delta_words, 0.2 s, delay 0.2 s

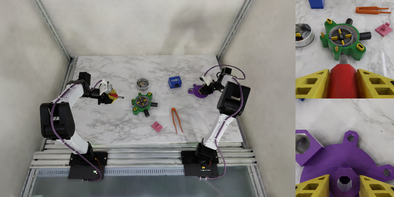R 379 915 617, -42 83 37, 69 2 72, 32. L -179 794 481, 87 48 13, 15 -1 -99, 30. Camera 943, 1 86 51, 100 -1 0

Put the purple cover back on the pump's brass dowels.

R left 2 up 36 away 1 tipaway 1 close 32 L right 0 tipaway 0 close 30
